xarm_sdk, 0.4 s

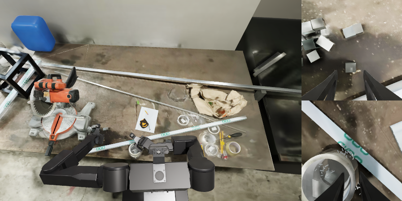R 288 127 61, 27 35 -90, 80 -60 0, 25. L 352 414 49, 42 -9 -90, -19 -98 1, 44. Camera -134 36 1385, 52 -1 -86, -3 -100 -1
right.set_servo_cartesian([287.7, 126.8, 61.2, 179.7, -25.9, 53.0])
right.set_gripper_position(214)
left.set_servo_cartesian([352.3, 414.1, 49.0, 179.3, -25.3, -10.8])
left.set_gripper_position(373)

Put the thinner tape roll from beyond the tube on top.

right.set_servo_cartesian([292.2, 113.9, 105.5, 179.4, -25.4, 51.5])
right.set_gripper_position(217)
left.set_servo_cartesian([352.3, 414.0, 49.0, 179.3, -25.3, -10.7])
